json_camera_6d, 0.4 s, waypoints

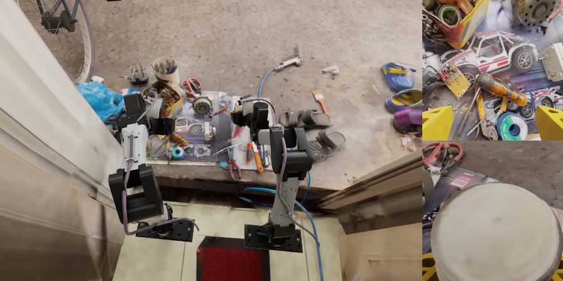R 130 -138 1069, -38 -50 78, 91 -35 22, 49. L -192 -64 911, 26 -10 96, 96 10 -25, 67. Camera 924, 2 -50 -87
{"right": {"position": [0.130, -0.138, 1.069], "rotation": [-0.165, -0.791, -0.589, 0.911, -0.351, 0.216], "gripper": 0.049}, "left": {"position": [-0.192, -0.064, 0.911], "rotation": [0.067, -0.990, -0.122, 0.964, 0.096, -0.248], "gripper": 0.067}}

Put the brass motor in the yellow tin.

{"right": {"position": [0.135, -0.131, 1.106], "rotation": [-0.115, -0.816, -0.566, 0.953, -0.252, 0.170], "gripper": 0.008}, "left": {"position": [-0.248, -0.042, 0.938], "rotation": [-0.256, -0.966, -0.029, 0.966, -0.257, 0.026], "gripper": 0.067}}
